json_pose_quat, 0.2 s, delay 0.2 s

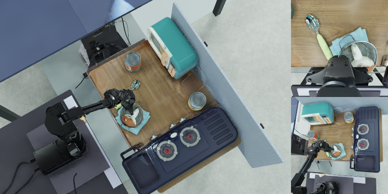R 256 32 78, -2 0 -100, 4 -100 0, 7. Camera 174 -282 1475, 12 21 -97, 88 -48 0
{"arm": {"position": [0.256, 0.032, 0.078], "rotation": [0.001, -1.000, -0.018, 0.010], "gripper": 0.007}}

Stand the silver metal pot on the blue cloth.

{"arm": {"position": [0.260, 0.033, 0.065], "rotation": [-0.051, -0.999, -0.015, 0.001], "gripper": 0.000}}
